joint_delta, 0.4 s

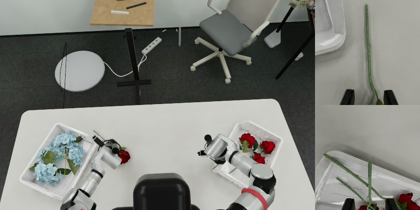R joints -60 -66 68 -84 -58 69 -130, 369 -389 119, 4 -30 -95, 99 -8 7, 36. L joints -42 31 -31 -69 8 54 0, 473 269 61, 51 18 -84, 68 -68 27, 35. Camera 44 -10 1417, 46 -2 -89, -4 -100 0

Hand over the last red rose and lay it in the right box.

R500500500500500500500501 L493494494524497483499501
